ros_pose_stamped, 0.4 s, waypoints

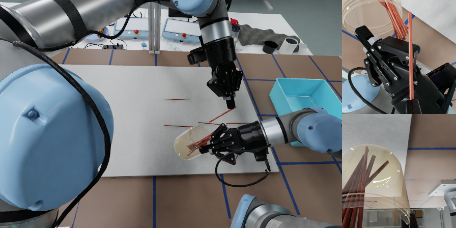R 289 -151 169, -1 87 -50, -100 -1 1, 4. L 364 -214 293, -62 -28 -73, 55 -82 -16, 2. Camera 4 2 711, 61 -9 -79, -5 -100 7
right_pose: {position: {x: 0.2892, y: -0.1508, z: 0.1685}, orientation: {x: -0.614, y: 0.611, z: 0.357, w: 0.349}}
right_gripper: {position: 0.0041}
left_pose: {position: {x: 0.3641, y: -0.2140, z: 0.2933}, orientation: {x: 0.881, y: 0.300, z: -0.364, w: 0.033}}
left_gripper: {position: 0.0018}

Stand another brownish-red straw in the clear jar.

right_pose: {position: {x: 0.2891, y: -0.1510, z: 0.1683}, orientation: {x: -0.615, y: 0.611, z: 0.357, w: 0.349}}
right_gripper: {position: 0.0000}
left_pose: {position: {x: 0.3330, y: -0.2002, z: 0.3213}, orientation: {x: 0.829, y: 0.396, z: -0.393, w: -0.028}}
left_gripper: {position: 0.0004}
